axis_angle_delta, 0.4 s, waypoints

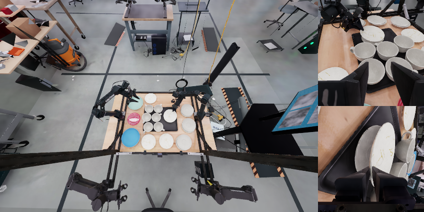R 82 -164 63, -63 44 -64, -50 40 77, 3. L 130 224 241, -27 -84 -47, -95 30 2, 32. Camera -301 4 1055, 41 0 -91, 0 -100 0

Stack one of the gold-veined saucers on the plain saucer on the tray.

right position: -0.3 0.1 -1.2; rotation: -0.56 -0.82 -0.06 2.6; gripper: 1.6
left position: 0.0 0.0 0.0; rotation: 0.04 0.99 -0.14 0.1; gripper: 3.2
